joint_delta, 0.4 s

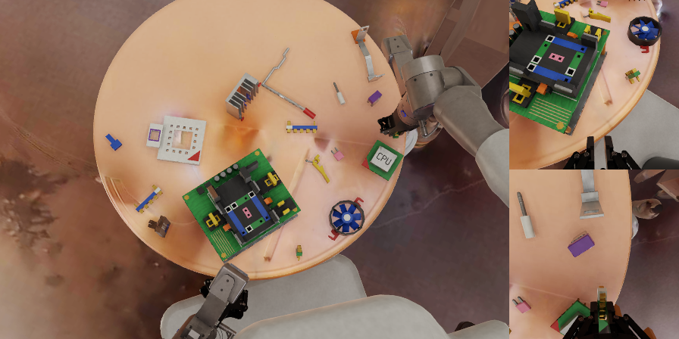R joints 28 36 -48 -54 82 56 -27, 387 -349 40, 0 1 -100, -15 -99 -1, 10. L joints -37 36 126 -95 -53 -9 39, 198 39 67, 44 -55 -71, -78 -62 0, 12. Camera 113 32 1304, 22 -7 -97, -30 -95 0

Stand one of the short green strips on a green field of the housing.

R491585519338682539330490 L500500500500500500500499
